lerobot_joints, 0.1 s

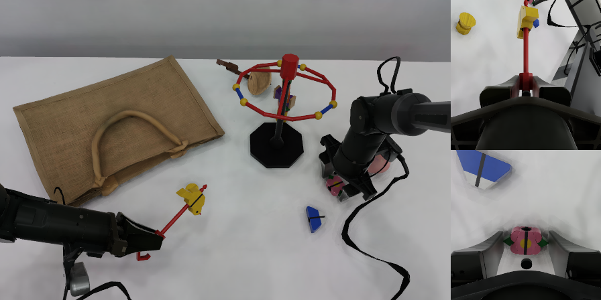R joints 7 129 -73 3 42 72, 364 -201 15, -3 6 -100, 88 48 0, 53. L joints 4 109 -26 -81 55 -66, 206 141 107, 5 -83 -56, -56 -48 67, 18. Camera 4 1 698, 54 4 -84, 3 -100 -2
{"right_j1.pos": 6.7, "right_j2.pos": 129.0, "right_j3.pos": -73.0, "right_j4.pos": 3.3, "right_j5.pos": 41.9, "right_j6.pos": 72.0, "right_grip.pos": 53, "left_j1.pos": 4.5, "left_j2.pos": 109.3, "left_j3.pos": -26.0, "left_j4.pos": -81.1, "left_j5.pos": 55.2, "left_j6.pos": -65.6, "left_grip.pos": 18}

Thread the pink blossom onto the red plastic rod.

{"right_j1.pos": 7.6, "right_j2.pos": 124.9, "right_j3.pos": -72.4, "right_j4.pos": 2.2, "right_j5.pos": 44.3, "right_j6.pos": 73.7, "right_grip.pos": 12, "left_j1.pos": 4.5, "left_j2.pos": 109.3, "left_j3.pos": -26.0, "left_j4.pos": -81.1, "left_j5.pos": 55.2, "left_j6.pos": -65.6, "left_grip.pos": 0}
